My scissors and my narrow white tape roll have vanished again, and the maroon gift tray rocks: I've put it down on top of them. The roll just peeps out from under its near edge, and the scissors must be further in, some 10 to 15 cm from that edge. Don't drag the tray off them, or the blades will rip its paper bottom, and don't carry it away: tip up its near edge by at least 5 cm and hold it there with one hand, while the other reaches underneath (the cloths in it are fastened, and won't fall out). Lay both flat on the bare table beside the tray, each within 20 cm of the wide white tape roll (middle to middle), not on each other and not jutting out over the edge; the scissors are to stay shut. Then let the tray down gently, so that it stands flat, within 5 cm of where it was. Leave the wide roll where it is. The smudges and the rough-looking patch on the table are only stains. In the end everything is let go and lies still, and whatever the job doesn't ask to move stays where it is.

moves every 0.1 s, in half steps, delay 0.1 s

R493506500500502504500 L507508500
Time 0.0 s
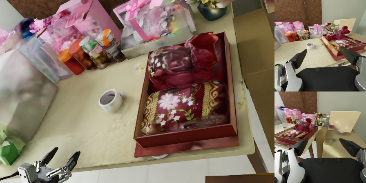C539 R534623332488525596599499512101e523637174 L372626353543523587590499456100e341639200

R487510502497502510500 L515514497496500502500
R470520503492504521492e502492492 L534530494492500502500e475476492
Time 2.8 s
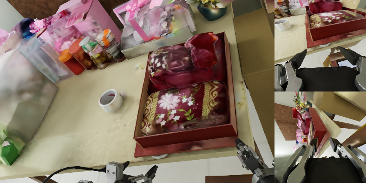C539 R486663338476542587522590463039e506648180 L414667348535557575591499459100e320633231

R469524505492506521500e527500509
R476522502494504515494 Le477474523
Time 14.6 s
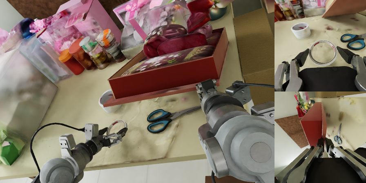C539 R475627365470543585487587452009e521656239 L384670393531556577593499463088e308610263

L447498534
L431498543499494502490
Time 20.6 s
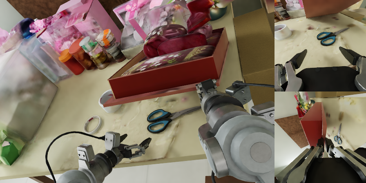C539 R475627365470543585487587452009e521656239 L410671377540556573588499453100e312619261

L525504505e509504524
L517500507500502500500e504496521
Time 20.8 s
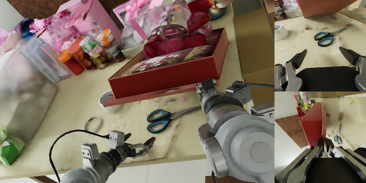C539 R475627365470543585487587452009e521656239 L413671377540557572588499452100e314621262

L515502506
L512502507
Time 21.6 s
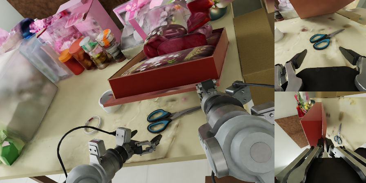C539 R475627365470543585487587452009e521656239 L418672378542556571586499450100e315621267

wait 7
L502506508
L507512516
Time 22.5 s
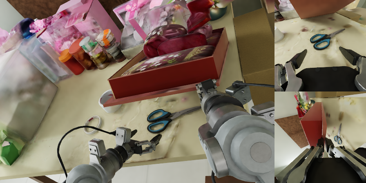C539 R475627365470543585487587452009e521656239 L418672378542556571587499450100e316621268

L513520526498502499500
L516524532
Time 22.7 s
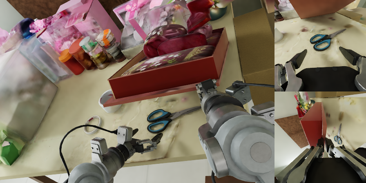C539 R475627365470543585487587452009e521656239 L419673380542556571586499450100e317623269

L509524531499502502500
L511522525e513500526
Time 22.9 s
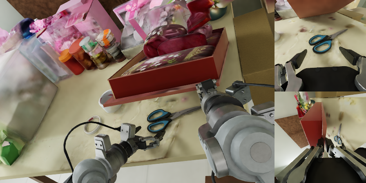C539 R475627365470543585487587452009e521656239 L421675384543556571586499449100e319624271

L506516517e506494522
L505508512
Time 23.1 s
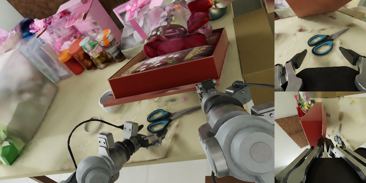C539 R475627365470543585487587452009e521656239 L422677386543556570586499448100e320625273

L503504506500500500460
L502502501500500500460
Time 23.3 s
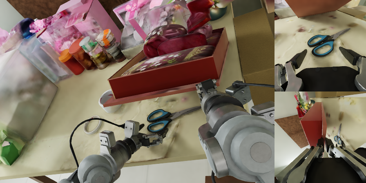C539 R475627365470543585487587452009e521656239 L422678387543557570586499449095e321624274

L500502500500500500460
L500500500500500500470
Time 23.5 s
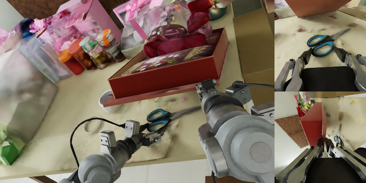C539 R475627365470543585487587452009e521656239 L422678387543556571586499449071e321625275

L500500500500500500471
L501500498500500500471
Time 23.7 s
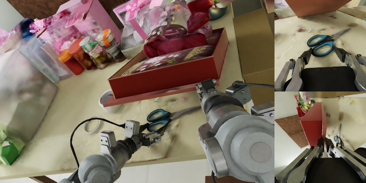C539 R475627365470543585487587452009e521656239 L422678387543556571586499449071e321625275

hold
L499492497
L500484496
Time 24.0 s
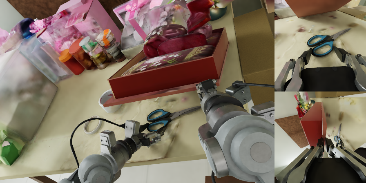C539 R475627365470543585487587452009e521656239 L422678387543556571586499449071e321624275

L499472483
L497464473
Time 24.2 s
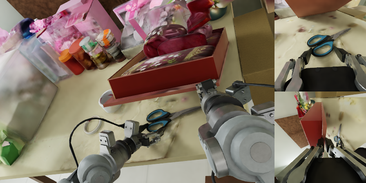C539 R475627365470543585487587452009e521656239 L422677386543557570586499449071e320624274

L499474474e480474495
L501486479e484476500
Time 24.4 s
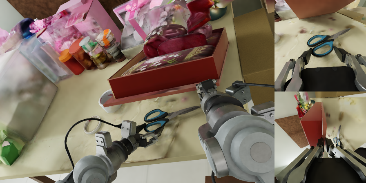C539 R475627365470543585487587452009e521656239 L421674384543557571586499449071e319622273

L500488484
L500490488
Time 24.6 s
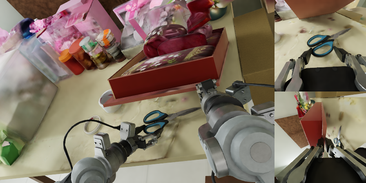C539 R475627365470543585487587452009e521656239 L421673382543557571586499449071e317620273

L501494494
L502498497
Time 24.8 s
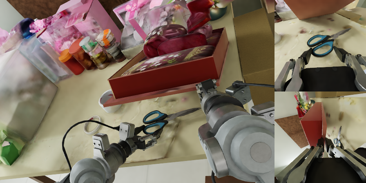C539 R475627365470543585487587452009e521656239 L421672381543557571586499449071e317619273

hold
hold
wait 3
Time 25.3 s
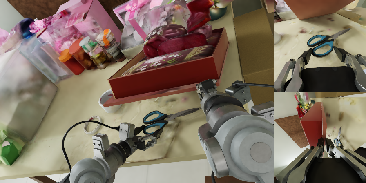C539 R475627365470543585487587452009e521656239 L421672381543557571586499449071e317619273

hold
hold
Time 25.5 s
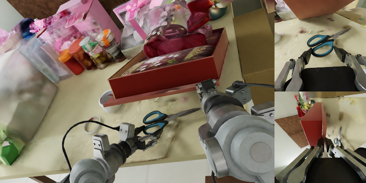C539 R475627365470543585487587452009e521656239 L421672381543556571586499449071e317619273

hold
L484498500500496500490
L470498499500490500490
L447498499500482500490
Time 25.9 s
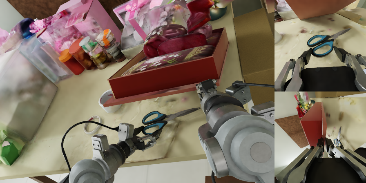C539 R475627365470543585487587452009e521656239 L420672381541556571587499451071e316619272

L435498496500478500490
L439498497500480500490
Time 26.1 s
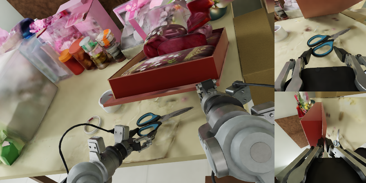C539 R475627365470543585487587452009e521656239 L414672381536556574590499457071e315618270

L442498496500480500490
L432498497500476500490
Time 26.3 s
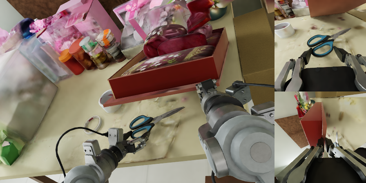C539 R475627365470543585487587452009e521656239 L407671381530556577593499464071e313617268

L431498499500478500490
L433498503500478500490
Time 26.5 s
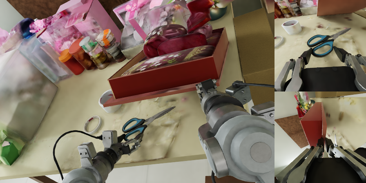C539 R475627365470543585487587452009e521656239 L400671381523557579596499473071e312615266

L429498507502476501490
L433498507502478501490
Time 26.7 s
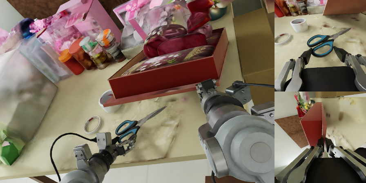C539 R475627365470543585487587452009e521656239 L393671381517556581598499481071e311614265

L432500509500476500490e497506485
L427498513500476500490e501510487
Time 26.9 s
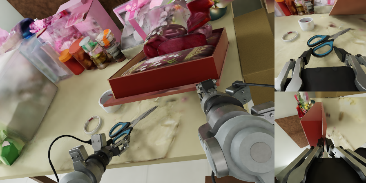C539 R475627365470543585487587452009e521656239 L386671382510556582599499489071e310614263

L428500516500476500490
L434506517500478500490
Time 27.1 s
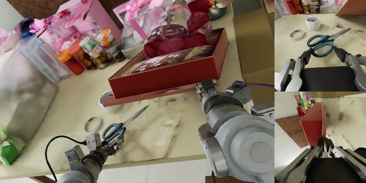C539 R475627365470543585487587452009e521656239 L379671383503556583600499498071e310615262

L448512513500482500490
L454514510499484502490
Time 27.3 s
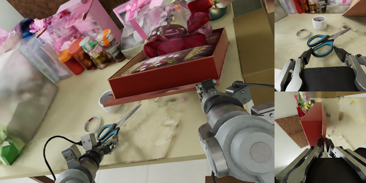C539 R475627365470543585487587452009e521656239 L373671385497556583600498505071e310616262

L464512509499488502490
L477506507500494500490
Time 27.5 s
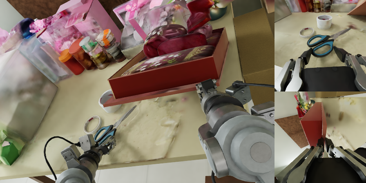C539 R475627365470543585487587452009e521656239 L369673386492557582599499510071e311616262

L488510505
L492514502500496500490
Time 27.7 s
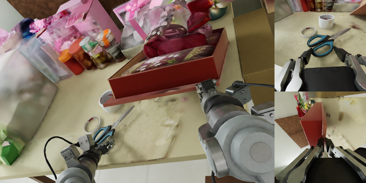C539 R475627365470543585487587452009e521656239 L368673386491556582599499512071e311617262

L496520500e509518496
L497518501
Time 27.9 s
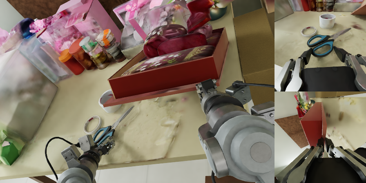C539 R475627365470543585487587452009e521656239 L367674386490556582599499513071e312618262

L495516501
L495514501
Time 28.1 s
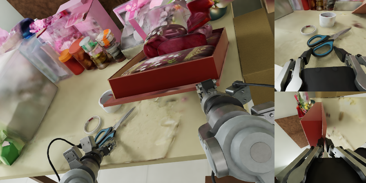C539 R475627365470543585487587452009e521656239 L367676386490557582599499513071e312619261

L497516501502498501490
L498512499500498500528
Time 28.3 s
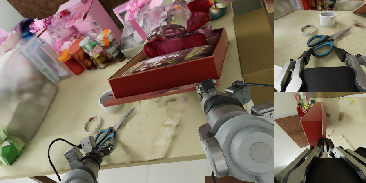C539 R475627365470543585487587452009e521656239 L367677387490556582599499514071e313620261

L498508499497500501528
L495502501499500502523
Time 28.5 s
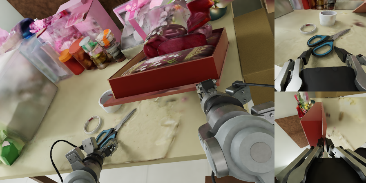C539 R475627365470543585487587452009e521656239 L367678386489556582599498514082e313620261

L495500501502500501507
L495502501
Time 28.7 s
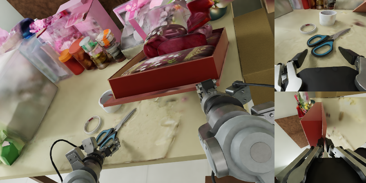C539 R475627365470543585487587452009e521656239 L367678386489556582599498514097e313620261

L496504500
L496504500
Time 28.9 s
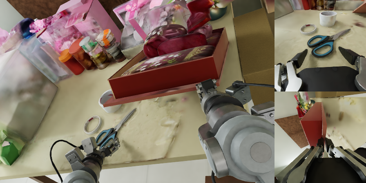C539 R475627365470543585487587452009e521656239 L367678386489556582599499514097e313620261

L497504501
L497504501
L497504501
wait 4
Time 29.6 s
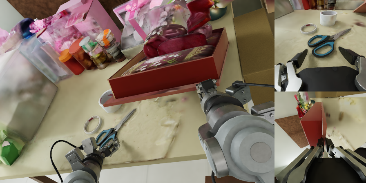C539 R475627365470543585487587452009e521656239 L367678386489556582599499514097e313620261

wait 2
R499510495 L500494496
R498518492 L502486489
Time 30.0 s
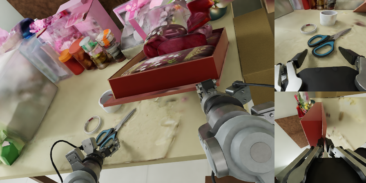C539 R475627365470542585487587452009e521657239 L367678386489556582599499514097e313620261

R495540481 L503470479
R491558472499500497492 L507458472
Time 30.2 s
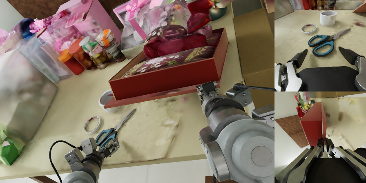C539 R475628365470541586487587453009e521657236 L366677385489556582599499514097e312619261

R491572469 L510444467
R488576470495498497492 L512438460
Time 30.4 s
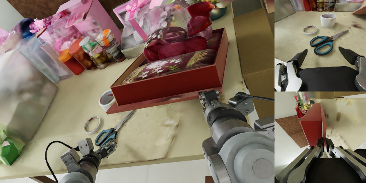C539 R475633362471541587487588454009e521658229 L367672382489556582599499514097e310616260

R492558479 L509454473
R492560479 L510454471e492486490
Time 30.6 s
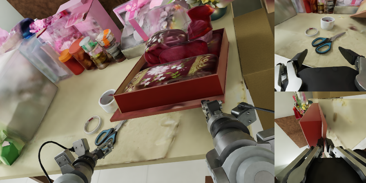C539 R474638360471541586488588454010e520658223 L368667379489556582599499514097e309613259

R492568479499498497491 L508446463e488480488
R493564480 L511452474
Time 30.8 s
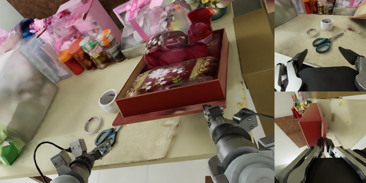C539 R474642358471540587489589455010e520657219 L368663375489556582599499514097e308612257

R493572480494498499491 L507468483
R492574482 L503476483
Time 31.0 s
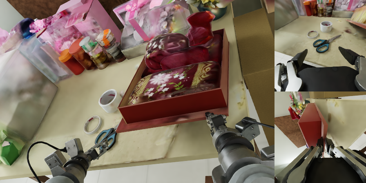C539 R473647357471541587490589455010e520657213 L369658373489556582599499514097e306610257

R492588479495500497490 L502482489
R493588480495500497490 L502492497
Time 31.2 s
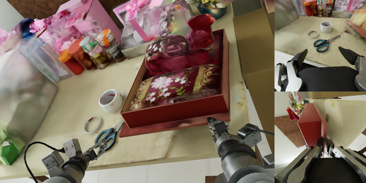C539 R473653355471540587490589455011e520656209 L369656372489556582599499514097e306608256

R495558485
R497546489494498499490
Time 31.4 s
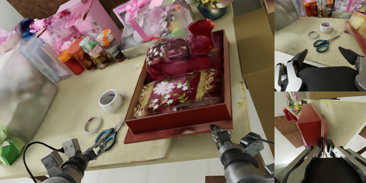C539 R472660354472541587491589455011e519655205 L369656372489556582599499514097e306608256

R495540492
R495544492e485500482
